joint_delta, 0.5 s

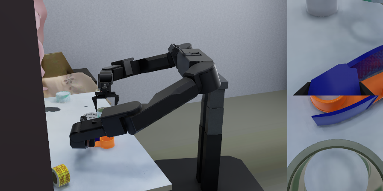R joints -68 33 72 -93 -75 29 69, 547 -43 124, 4 47 -88, 100 -7 0, 90. L joints 70 -23 -86 37 10 -73 53, 638 103 48, -15 -93 -34, -99 16 0, 43. Torso joints 200. Base. Camera 542 1593 796, -11 -93 -34, -99 12 0

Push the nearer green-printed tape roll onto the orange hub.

R500399510516518440504484 L500500500500500500500483 B500500500
